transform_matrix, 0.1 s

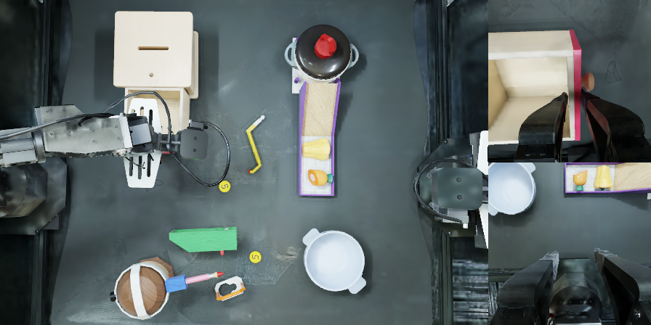R -5 -296 253, -1 34 -94, 100 0 -1, 36. L 74 176 90, 1 0 -100, -100 2 -1, 12. Camera -3 1 854, 6 -1 -100, 0 -100 1
right matrix: 0.000 1.000 -0.006 -0.005 0.940 0.002 0.341 -0.296 0.341 -0.006 -0.940 0.253; gripper: 0.036
left matrix: -0.020 -1.000 0.014 0.074 -1.000 0.020 -0.003 0.176 0.003 -0.015 -1.000 0.090; gripper: 0.012

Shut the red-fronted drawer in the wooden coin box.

right matrix: 0.000 1.000 -0.005 -0.005 0.940 0.002 0.342 -0.296 0.342 -0.004 -0.940 0.253; gripper: 0.035
left matrix: -0.015 -1.000 0.012 0.083 -1.000 0.015 0.006 0.177 -0.006 -0.012 -1.000 0.087; gripper: 0.000
